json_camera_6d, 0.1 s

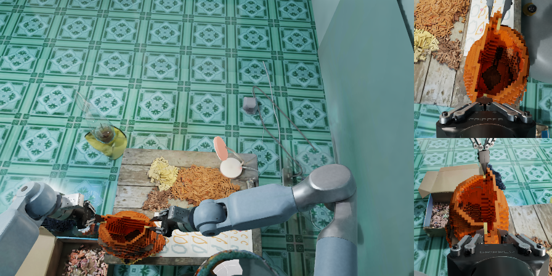R -199 306 1117, -70 25 67, 12 -88 46, 24. L -369 294 1122, 34 42 84, 8 88 -47, 0. Camera 1321, 0 -47 -88
{"right": {"position": [-0.199, 0.306, 1.117], "rotation": [-0.700, -0.405, -0.588, 0.123, -0.880, 0.460], "gripper": 0.024}, "left": {"position": [-0.369, 0.294, 1.122], "rotation": [0.936, -0.228, -0.267, 0.079, 0.878, -0.472], "gripper": 0.000}}

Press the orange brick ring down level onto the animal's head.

{"right": {"position": [-0.199, 0.307, 1.119], "rotation": [-0.698, -0.406, -0.589, 0.122, -0.879, 0.461], "gripper": 0.000}, "left": {"position": [-0.369, 0.295, 1.125], "rotation": [0.936, -0.227, -0.268, 0.078, 0.878, -0.472], "gripper": 0.000}}
